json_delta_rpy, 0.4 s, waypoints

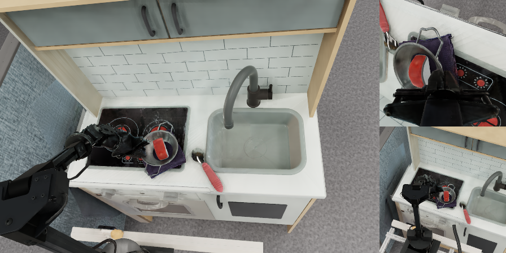R 260 29 113, 14 -35 -93, -32 87 -38, 6. Camera 8 -251 764, 44 22 -87, 13 -97 -19

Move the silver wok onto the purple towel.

{"arm": {"position": {"x": -0.3, "y": 0.0, "z": -1.3}, "rotation": {"roll": -0.7, "pitch": 0.9, "yaw": 0.0}, "grip": 0.34}}
